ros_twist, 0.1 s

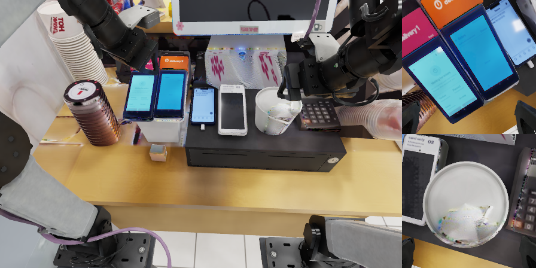R 278 -196 251, 48 22 -85, 22 -97 -12, 82. L 338 159 281, 35 -23 -91, -55 -84 0, 83. Camera -83 -1 561, 62 4 -79, 3 -100 -2

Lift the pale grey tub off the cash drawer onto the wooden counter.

right_twist: {linear: {x: -0.009, y: -0.007, z: -0.022}, angular: {x: 0.07, y: -0.10, z: 0.12}}
right_gripper: {position: 0.082}
left_twist: {linear: {x: 0.020, y: -0.105, z: -0.026}, angular: {x: -0.01, y: 0.01, z: -0.41}}
left_gripper: {position: 0.082}
